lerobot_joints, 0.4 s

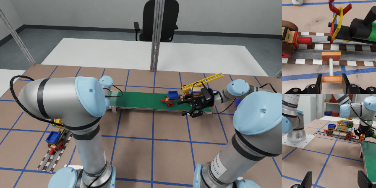R joints 70 -82 114 -62 -37 200, 404 -147 221, -21 93 -31, 97 25 8, 72. L joints -82 -108 -122 -30 122 -75, 516 449 69, 7 54 -84, 100 -10 2, 35. Camera -110 57 897, 67 3 -74, 6 -100 1
{"right_j1.pos": 70.4, "right_j2.pos": -82.3, "right_j3.pos": 114.0, "right_j4.pos": -62.2, "right_j5.pos": -37.3, "right_j6.pos": 200.2, "right_grip.pos": 82, "left_j1.pos": -81.6, "left_j2.pos": -107.8, "left_j3.pos": -121.8, "left_j4.pos": -30.1, "left_j5.pos": 122.4, "left_j6.pos": -74.6, "left_grip.pos": 40}

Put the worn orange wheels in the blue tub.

{"right_j1.pos": 70.4, "right_j2.pos": -82.3, "right_j3.pos": 114.0, "right_j4.pos": -62.2, "right_j5.pos": -37.3, "right_j6.pos": 200.2, "right_grip.pos": 82, "left_j1.pos": -82.3, "left_j2.pos": -97.7, "left_j3.pos": -120.3, "left_j4.pos": -47.8, "left_j5.pos": 118.7, "left_j6.pos": -97.5, "left_grip.pos": 0}
